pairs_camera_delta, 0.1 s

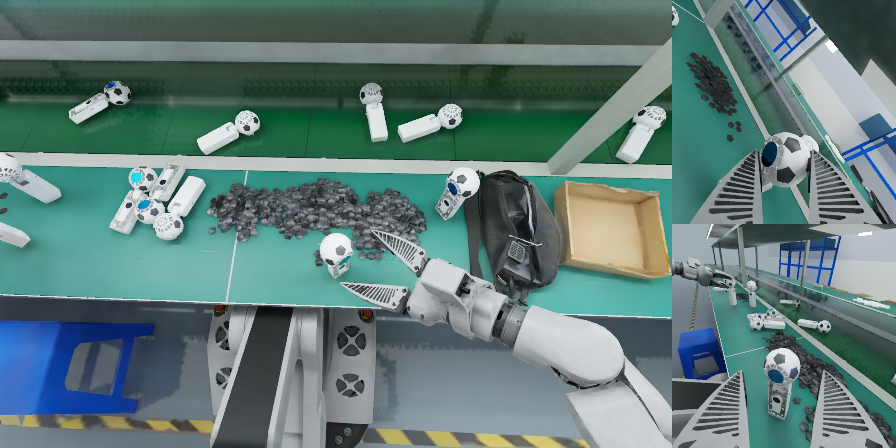R 50 66 613, -75 -28 61, 52 -82 26, 99. L -760 -8 678, -26 -73 63, 49 -66 -56, 64. Camera 766, -3 -39 -92

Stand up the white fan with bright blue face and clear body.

R: rotation rx=+0.0 ry=-0.1 rz=+0.1 grip=+1 | L: position x=+4 y=+4 z=+13 rotation rx=-0.6 ry=+0.3 rz=+0.3 grip=-41
